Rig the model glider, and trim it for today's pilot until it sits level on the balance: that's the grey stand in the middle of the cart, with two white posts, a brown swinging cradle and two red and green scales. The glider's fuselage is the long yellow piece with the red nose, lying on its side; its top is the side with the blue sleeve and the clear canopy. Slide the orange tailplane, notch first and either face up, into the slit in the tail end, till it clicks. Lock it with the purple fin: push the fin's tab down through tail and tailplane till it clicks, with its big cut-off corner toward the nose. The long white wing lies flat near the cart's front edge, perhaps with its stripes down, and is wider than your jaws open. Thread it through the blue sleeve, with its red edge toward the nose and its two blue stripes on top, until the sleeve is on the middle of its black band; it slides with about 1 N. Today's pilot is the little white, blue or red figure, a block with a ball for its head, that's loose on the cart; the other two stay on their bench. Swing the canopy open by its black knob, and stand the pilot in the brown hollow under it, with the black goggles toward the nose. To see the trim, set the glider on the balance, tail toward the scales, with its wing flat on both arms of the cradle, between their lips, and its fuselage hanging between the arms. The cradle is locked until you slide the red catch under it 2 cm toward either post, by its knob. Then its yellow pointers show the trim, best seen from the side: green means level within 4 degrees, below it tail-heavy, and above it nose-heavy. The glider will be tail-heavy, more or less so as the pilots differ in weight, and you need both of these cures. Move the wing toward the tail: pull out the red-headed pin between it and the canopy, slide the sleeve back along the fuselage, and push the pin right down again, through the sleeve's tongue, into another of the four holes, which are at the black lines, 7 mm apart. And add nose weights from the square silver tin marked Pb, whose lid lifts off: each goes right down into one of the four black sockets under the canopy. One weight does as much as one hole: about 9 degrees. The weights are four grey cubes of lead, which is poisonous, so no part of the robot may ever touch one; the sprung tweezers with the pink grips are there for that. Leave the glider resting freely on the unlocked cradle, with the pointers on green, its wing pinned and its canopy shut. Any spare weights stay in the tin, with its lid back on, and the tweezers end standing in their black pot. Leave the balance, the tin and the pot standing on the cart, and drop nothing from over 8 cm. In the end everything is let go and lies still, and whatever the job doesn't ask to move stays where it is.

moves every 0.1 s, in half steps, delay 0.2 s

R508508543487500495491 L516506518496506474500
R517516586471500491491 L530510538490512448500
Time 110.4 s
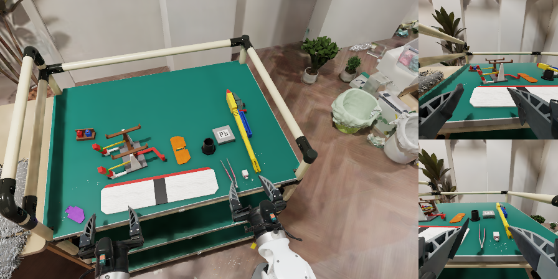C555 R526676339474514596596503526084e564654206 L437677314480515597598497521085e469653179

R525504611471502491487 L534502555485512443500
R523504610472502489491 L535500562480512446500
R521506610470502489487 L532498575463512465500
R521504610469500491490 L525498586448514484500
R521504612471500491486 L524482592449514500500
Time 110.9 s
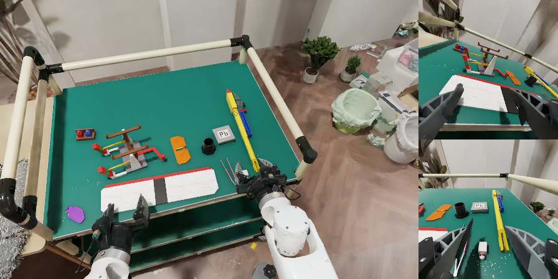C555 R531681362477541588597501525066e563654226 L445683325500542591591462517085e467653193

R525506613472502489490 L525482588446514510500
R513500567483502494495 L534488576447512516500
R502492525 L530494565445510526500
R498504500 L541516545434506536500e427380664
L546518540426502544500e496348684
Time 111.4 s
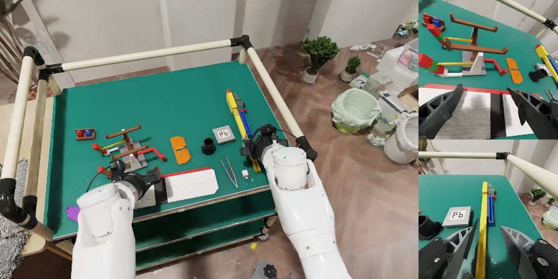C555 R535682381481558579597500524052e562647251 L454681344506577564594473523085e456645226

L521504525449500535500e516384631
L500486516481500520500e515440559
L490494506496500507500
hold
hold
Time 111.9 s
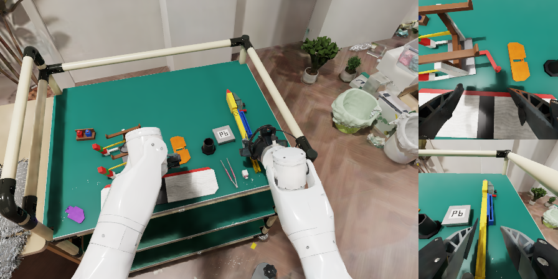C555 R535683381481558579597500524052e562647252 L460683348490593536596500526085e452627249

hold
hold
R494514517 L503524507
R487530536 L501548513
R485534540 L496548507
R487532536 L496538501
